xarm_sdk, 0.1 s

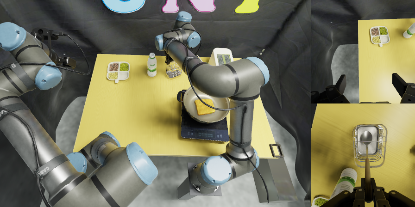R 681 -114 150, -9 18 -98, -89 -46 0, 13. L 376 367 418, 48 -1 -88, -1 -100 0, 88. Camera -177 -27 1035, 52 -1 -85, 2 -100 3
right.set_servo_cartesian([680.8, -114.3, 150.2, -179.8, 12.0, -62.3])
right.set_gripper_position(123)
left.set_servo_cartesian([375.8, 366.9, 418.3, 179.8, -28.4, -0.5])
left.set_gripper_position(850)

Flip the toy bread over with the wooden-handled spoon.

right.set_servo_cartesian([680.9, -114.2, 149.3, -179.9, 11.9, -62.3])
right.set_gripper_position(44)
